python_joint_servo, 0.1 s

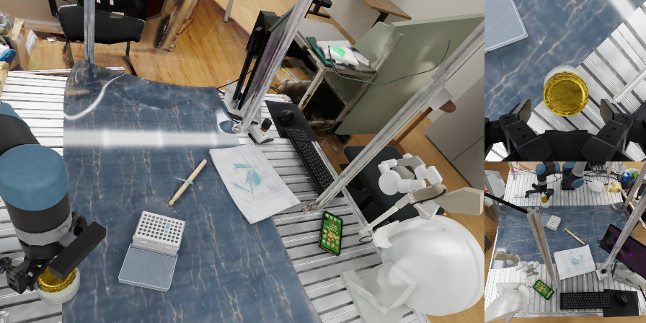R joints -243 -105 139 -125 -90 -19, 264 -222 131, 0 -1 -100, -69 -72 0, 85. Camera 325 -508 782, 46 56 -69, 89 -31 34
arm.servo_j([-4.240, -1.827, 2.425, -2.173, -1.570, -0.336])
arm.gripper.move(0.085)

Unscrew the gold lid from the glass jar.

arm.servo_j([-4.239, -1.769, 2.460, -2.259, -1.572, -0.328])
